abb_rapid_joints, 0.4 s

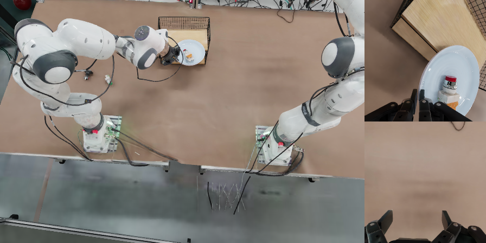R joints 13 3 -11 -94 0 96 -1, 574 -510 410, -5 -4 -100, 6 -100 4, 83. L joints 3 -1 -54 -144 -15 172 -80, 372 87 205, 27 -36 -89, 63 -64 45, 4. Camera -315 13 1209, 30 2 -95, 6 -100 0
T_ROB_R: MoveAbsJ [12.6,3.4,-11.2,-93.8,-0.2,95.5,-1.0], vmax, fine, tool0;
T_ROB_R: g_MoveTo 83.4;
T_ROB_L: MoveAbsJ [2.8,-0.6,-53.6,-144.5,-14.9,171.8,-79.9], vmax, fine, tool0;
T_ROB_L: g_MoveTo 4.3;

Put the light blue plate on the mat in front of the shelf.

T_ROB_L: MoveAbsJ [-12.4,-4.0,-42.9,-146.8,-51.5,170.4,-31.7], vmax, fine, tool0;
T_ROB_L: g_MoveTo 0.0;
